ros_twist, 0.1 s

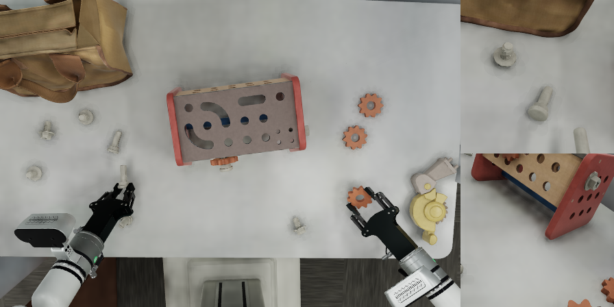R 280 -281 50, 65 53 -54, 75 -57 35, 48. L 310 231 71, 49 -22 -84, 8 -95 29, 25. Camera 489 4 858, -13 0 -99, 0 -100 0

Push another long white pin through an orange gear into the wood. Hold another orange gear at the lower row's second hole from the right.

right_twist: {linear: {x: 0.025, y: 0.102, z: 0.015}, angular: {x: -0.29, y: -0.43, z: 0.45}}
right_gripper: {position: 0.038}
left_twist: {linear: {x: -0.008, y: -0.134, z: 0.037}, angular: {x: -0.49, y: 0.02, z: 0.01}}
left_gripper: {position: 0.013}
